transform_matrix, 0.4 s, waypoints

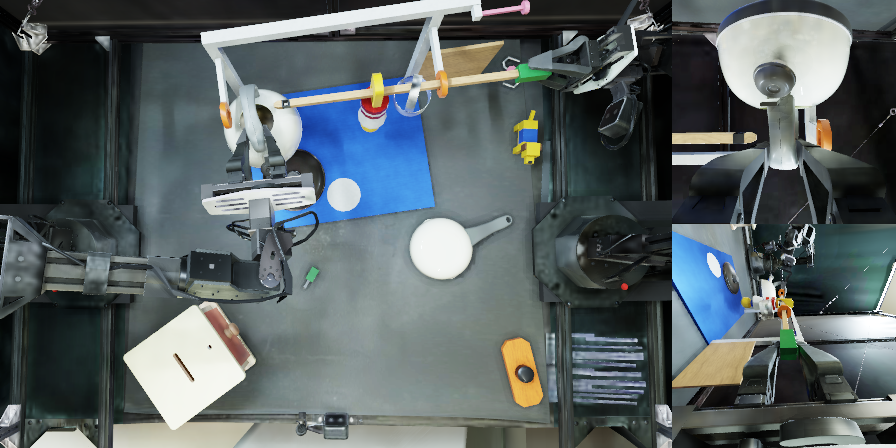R 270 -288 226, -14 99 1, 1 0 100, 20. L 172 109 234, 93 12 -34, -12 99 2, 19. Camera 3 -10 870, 6 1 -100, 0 -100 -1
right matrix: -0.989 0.011 -0.145 0.270 -0.145 -0.005 0.989 -0.288 0.010 1.000 0.006 0.226; gripper: 0.020
left matrix: -0.341 -0.120 0.932 0.172 -0.025 0.993 0.118 0.109 -0.940 0.017 -0.342 0.234; gripper: 0.019

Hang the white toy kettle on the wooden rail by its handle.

right matrix: -0.989 0.010 -0.146 0.271 -0.146 0.004 0.989 -0.288 0.010 1.000 -0.003 0.226; gripper: 0.007
left matrix: -0.329 -0.115 0.937 0.192 -0.002 0.993 0.121 0.084 -0.944 0.038 -0.327 0.224; gripper: 0.008
